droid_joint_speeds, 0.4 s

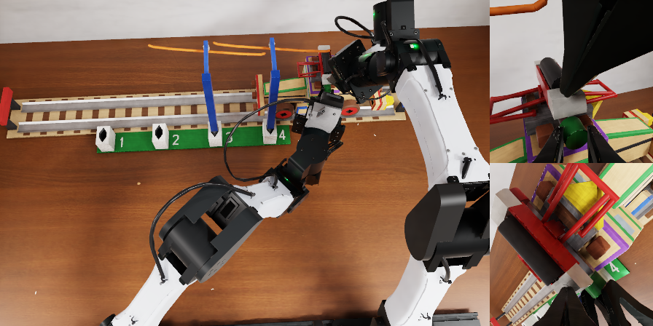R joints 2 114 107 -54 -19 58, 492 -174 197, 44 36 -83, -64 -52 -56, 0. L joints -49 137 83 58 -30 2, 474 -166 161, 95 -32 4, -32 -95 0, 17. Camera 29 22 899, 37 -1 -93, -4 -100 0

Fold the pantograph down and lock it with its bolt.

[0.00, 0.00, 0.03, -0.01, -0.01, 0.00, 1.00, 0.00, 0.01, 0.01, 0.02, 0.00, 0.02, 0.70]
